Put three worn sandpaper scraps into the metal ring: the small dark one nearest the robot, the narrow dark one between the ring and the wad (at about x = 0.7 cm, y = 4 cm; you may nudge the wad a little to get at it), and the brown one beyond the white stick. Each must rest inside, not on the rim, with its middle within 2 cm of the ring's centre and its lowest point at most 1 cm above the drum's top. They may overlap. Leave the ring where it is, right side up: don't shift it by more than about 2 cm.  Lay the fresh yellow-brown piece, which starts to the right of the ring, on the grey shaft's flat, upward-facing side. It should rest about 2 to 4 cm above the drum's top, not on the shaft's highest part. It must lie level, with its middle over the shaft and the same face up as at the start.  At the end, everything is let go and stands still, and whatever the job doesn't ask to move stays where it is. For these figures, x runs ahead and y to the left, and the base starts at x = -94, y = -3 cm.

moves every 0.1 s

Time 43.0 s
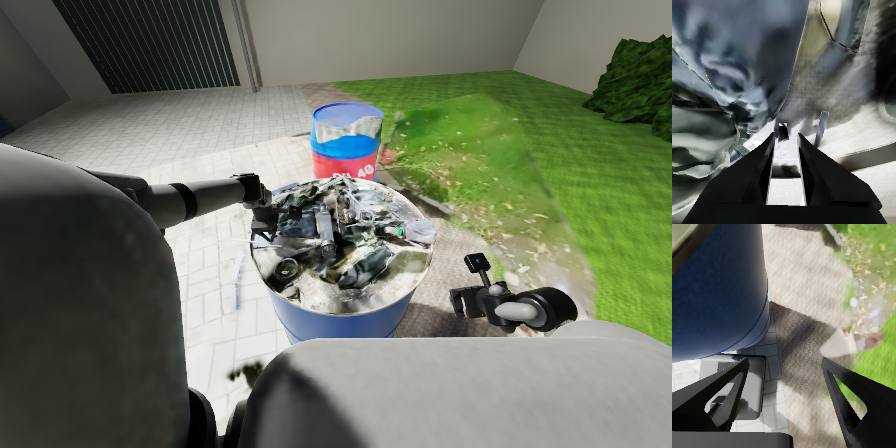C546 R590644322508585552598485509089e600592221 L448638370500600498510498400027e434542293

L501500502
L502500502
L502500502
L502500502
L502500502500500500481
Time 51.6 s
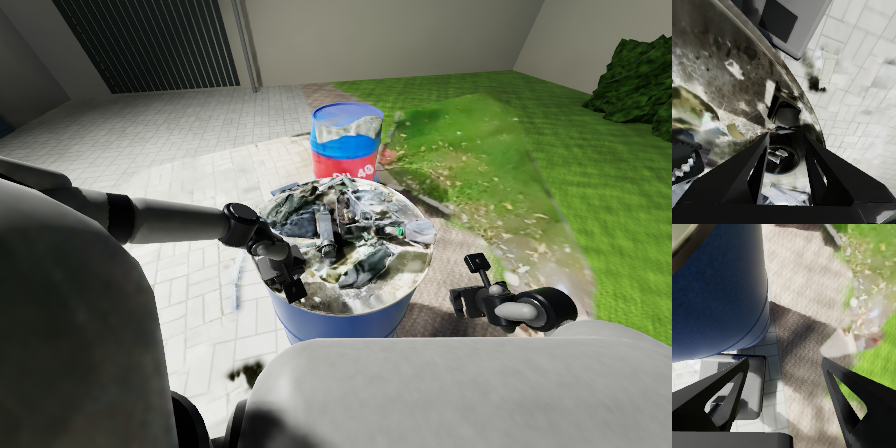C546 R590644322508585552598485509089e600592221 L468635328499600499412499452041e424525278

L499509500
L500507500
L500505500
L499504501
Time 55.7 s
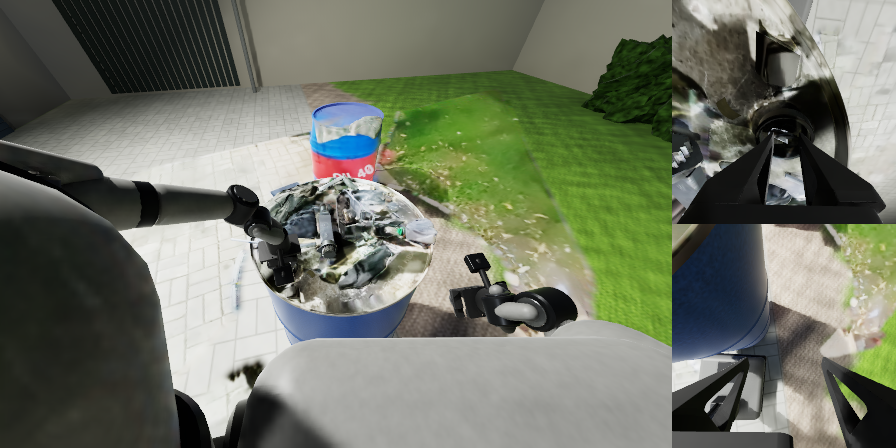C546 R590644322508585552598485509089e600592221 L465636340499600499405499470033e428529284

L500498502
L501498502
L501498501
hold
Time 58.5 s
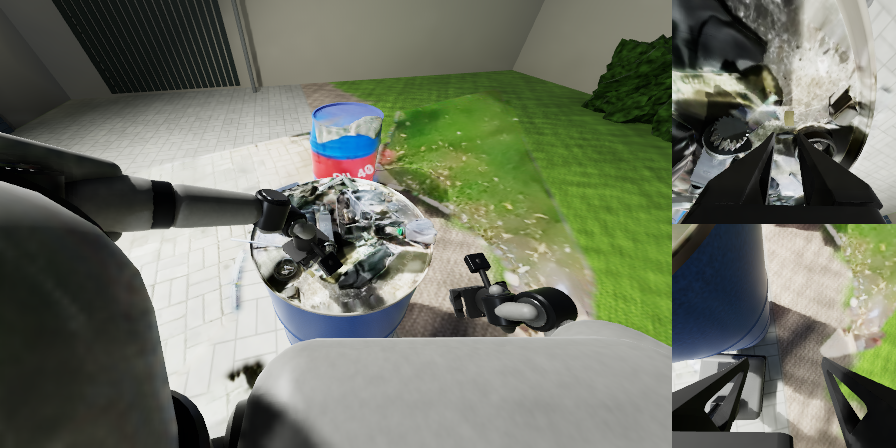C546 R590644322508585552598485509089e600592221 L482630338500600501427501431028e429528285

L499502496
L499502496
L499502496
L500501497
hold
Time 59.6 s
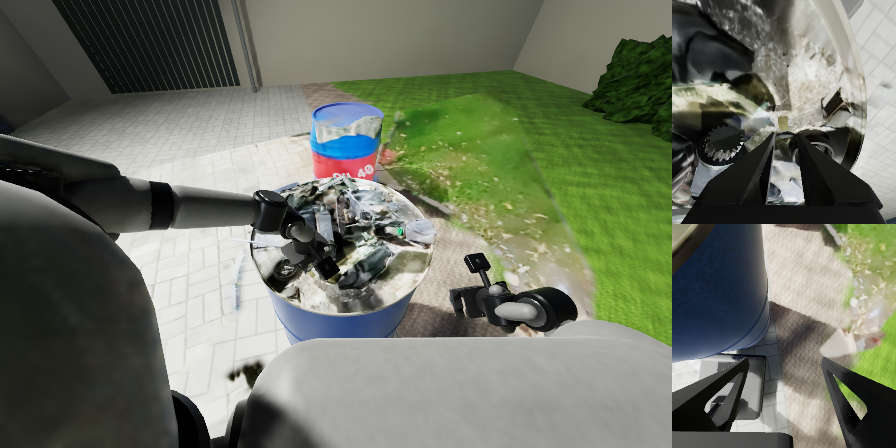C546 R590644322508585552598485509089e600592221 L481631336500600498421499438028e428528284

L473498507502516501500
L474497508502519500500
L473496509502519500500
L476495509502517500500
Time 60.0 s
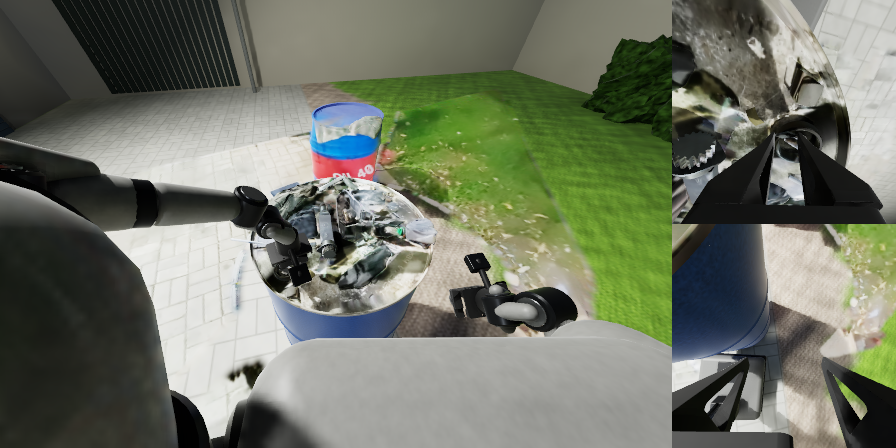C546 R590644322508585552598485509089e600592221 L471632336499600497408498461028e427527283

L485494509502510499500
L489495508502508499500
L489496506501509499500
L491501506501506500500
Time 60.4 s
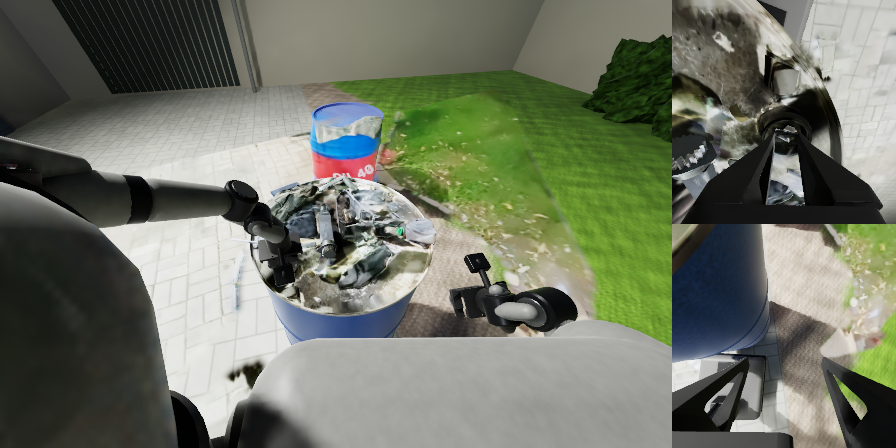C546 R590644322508585552598485509089e600592221 L466632337499600498404498472028e427527283

L496504506
L499504504
L501504503
L501505503
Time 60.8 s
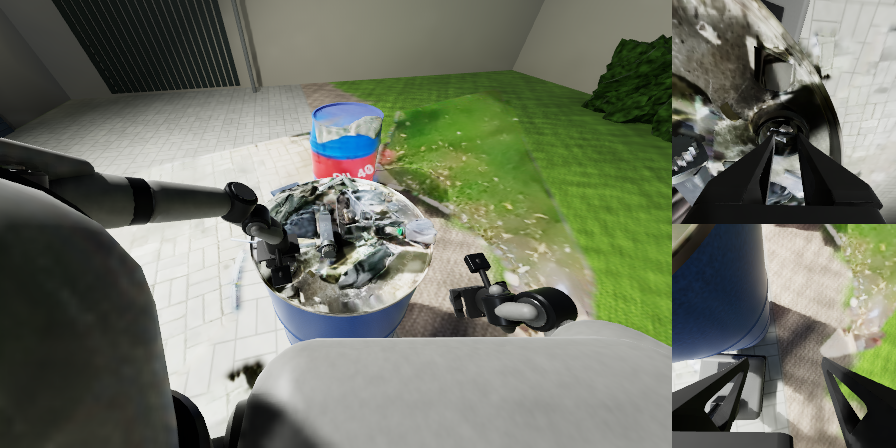C546 R590644322508585552598485509089e600592221 L465634338498600498404498473028e427528283

L500505504
L501505503
L500502504
L500499505
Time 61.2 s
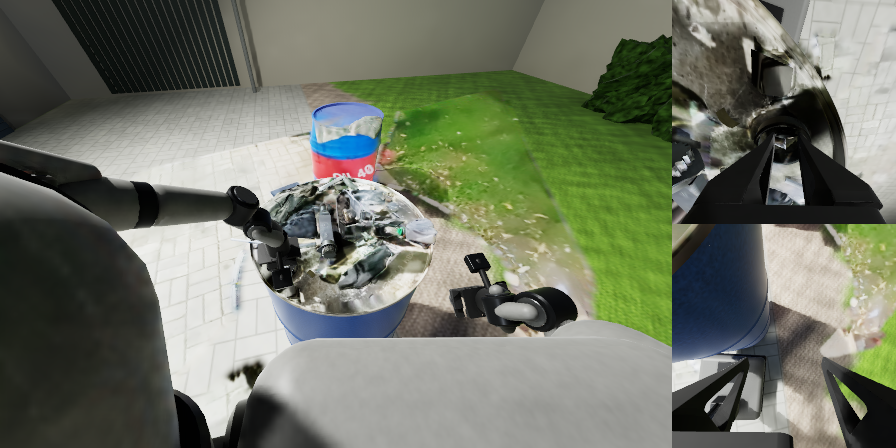C546 R590644322508585552598485509089e600592221 L465636337499600497404498473028e428529284

L499498505502501499507
L500498505502501499507
L500498504
L499498504
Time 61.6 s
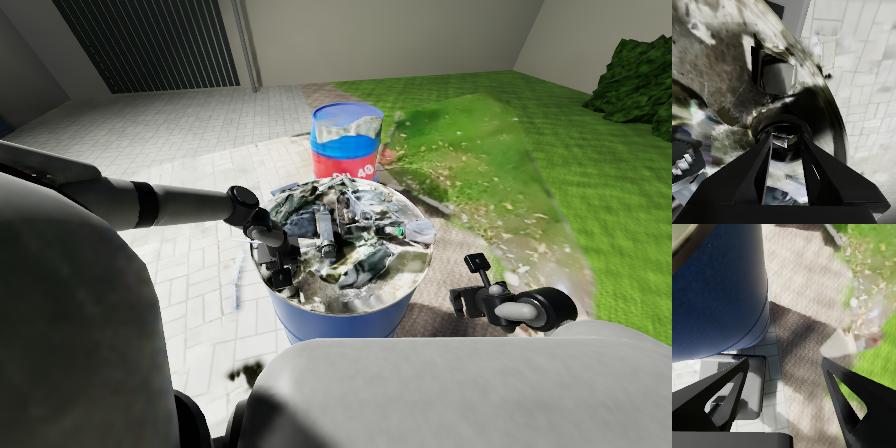C546 R590644322508585552598485509089e600592221 L465636338499600499404499474034e428529284

L499498503
L499499502
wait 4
L500495500
L500490500
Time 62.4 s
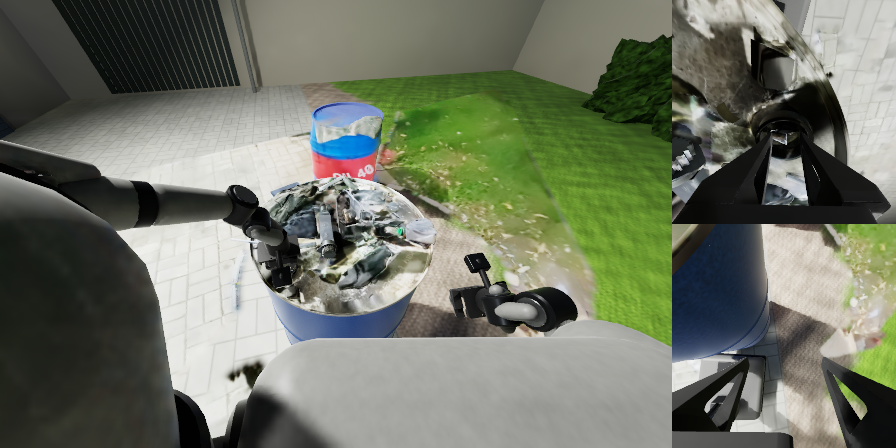C546 R590644322508585552598485509089e600592221 L465636339500600500403499474034e427528284

L502486499499498500500
L502483499499496501500
L505489499500491501500
L509495499500486501500
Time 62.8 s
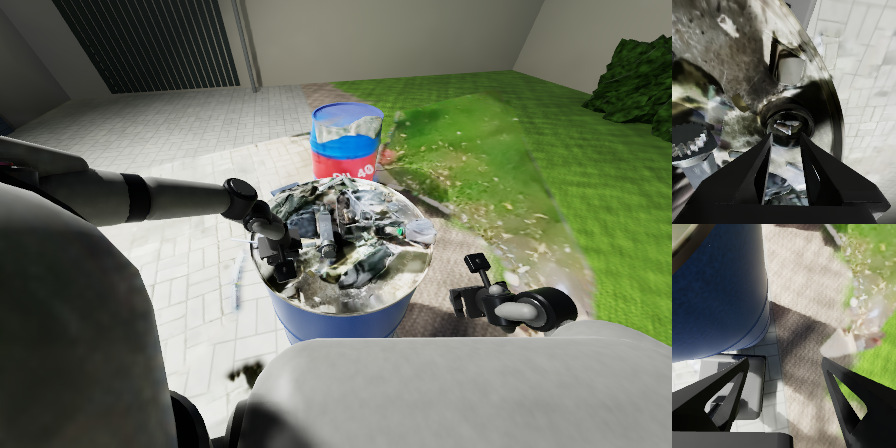C546 R590644322508585552598485509089e600592221 L467631339500600500406500465034e427526283

L516499495499483501500
L522500492499482500500
L524500491499484500494
L520501492498486501494
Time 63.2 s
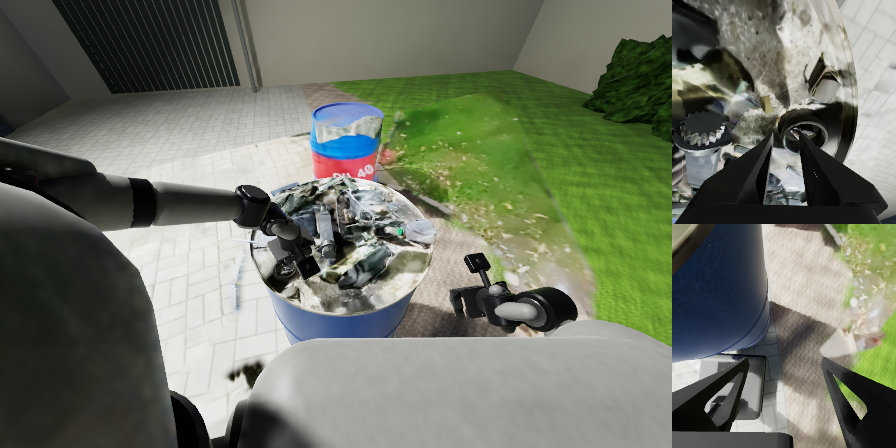C546 R590644322508585552598485509089e600592221 L474630339500600501418500443030e427526282

L516501493498488501500
L512500494498494500500
L509502492498496500500
L508503492498494500500
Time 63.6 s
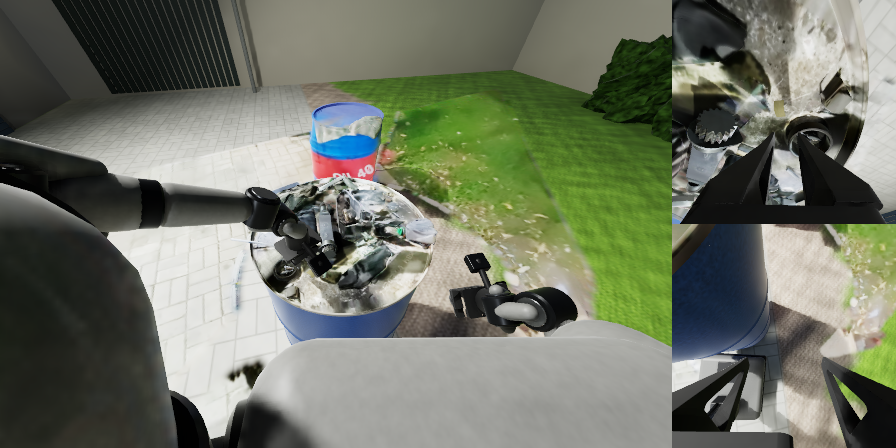C546 R590644322508585552598485509089e600592221 L478630339500600502425501434028e428527283

L510502491498494500500
L510502492498495500500
L508502492497495501500
L508502492497495501500
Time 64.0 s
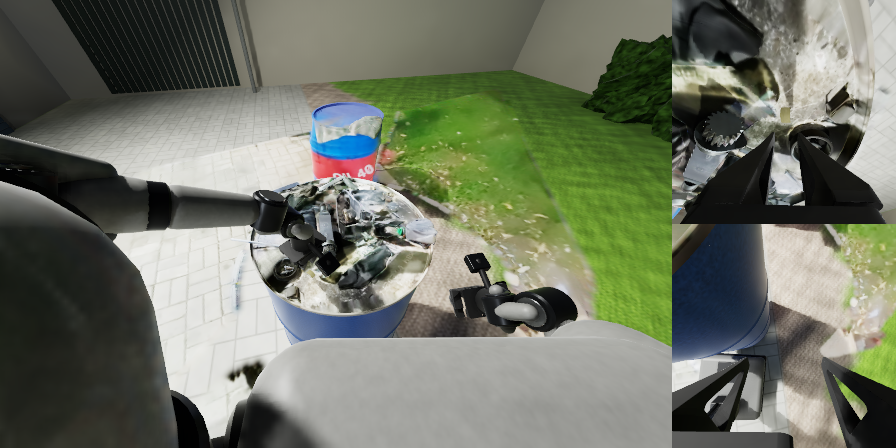C546 R590644322508585552598485509089e600592221 L480630338499600502429501429028e428528284

L510502492498495500500
L507502492498497500500
L503502493
L501502494
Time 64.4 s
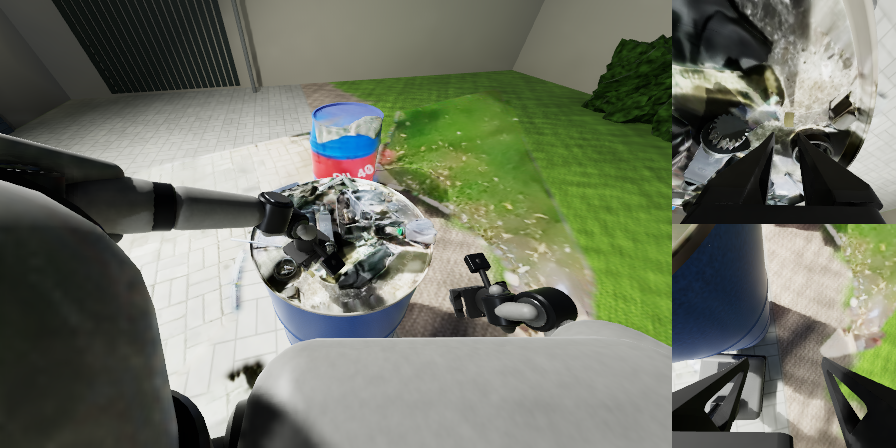C546 R590644322508585552598485509089e600592221 L483630338500600502432501427028e429528285

L501502494
L501502494
L500502494
L500501495
L501500497
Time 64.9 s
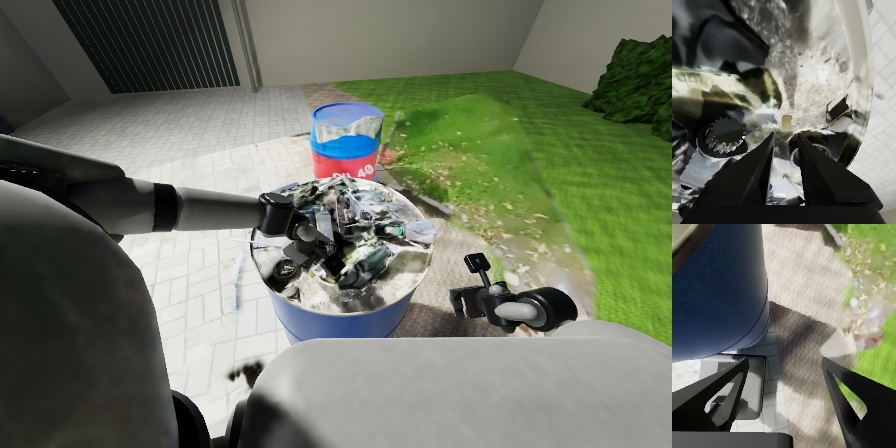C546 R590644322508585552598485509089e600592221 L483630337499600500432500426028e429529285

hold
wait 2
L500503499
L500507499
L500510500
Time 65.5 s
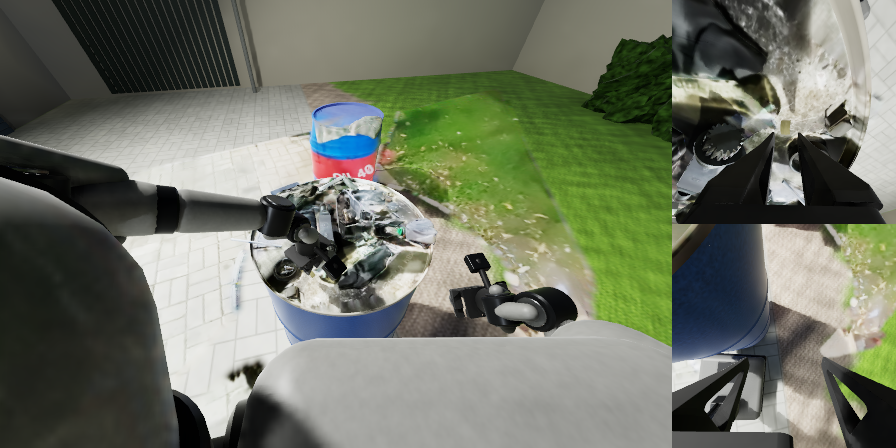C546 R590644322508585552598485509089e600592221 L484632335500600498432498426028e429530285

L499510502
L498509503
L499506504
L499505504
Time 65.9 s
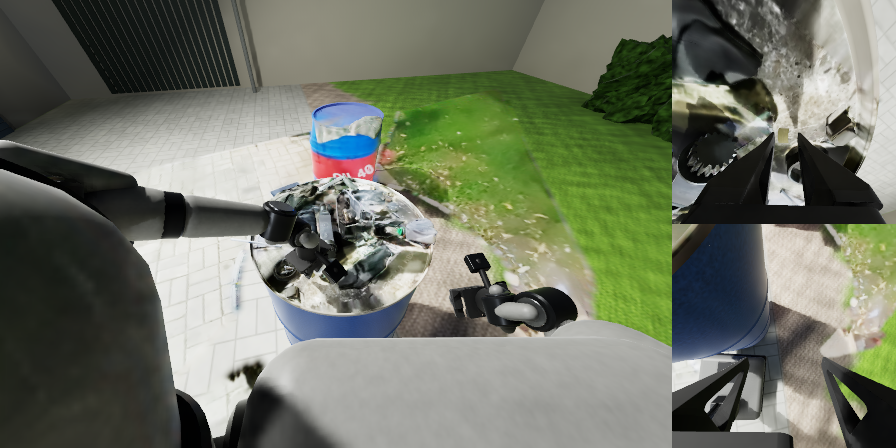C546 R590644322508585552598485509089e600592221 L484635335499600497433498426028e429532286

L499506505
L498505505
L498504504
L499502504
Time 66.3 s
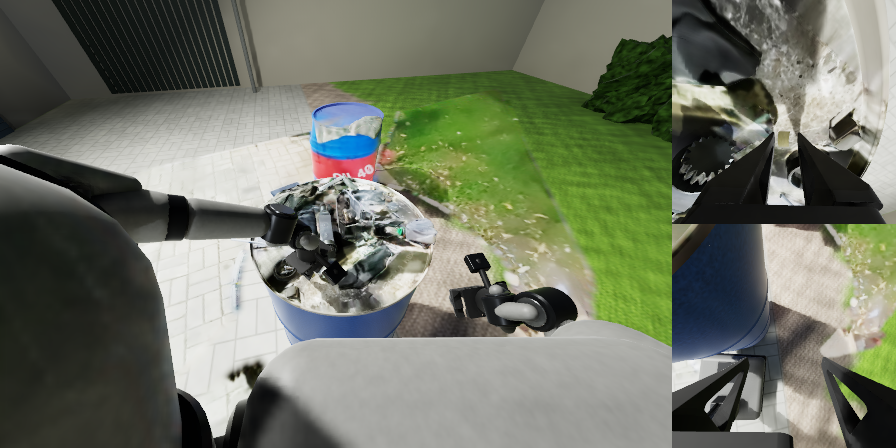C546 R590644322508585552598485509089e600592221 L483637335499600497433498426028e430533287

L499502504
L499502504
L499501505
L499500505
L499500504
L499500504
